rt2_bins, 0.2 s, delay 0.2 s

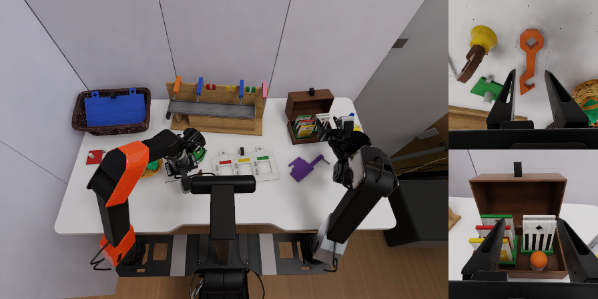R 435 -397 123, 98 12 -14, 12 -99 -2, 63. L 263 146 35, 14 5 -99, -33 94 0, 35. Camera -113 -1 855, 50 -1 -87, -1 -100 0

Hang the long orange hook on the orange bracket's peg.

0 128 128 128 128 128 128 87 128 128 124 128 128 128 162
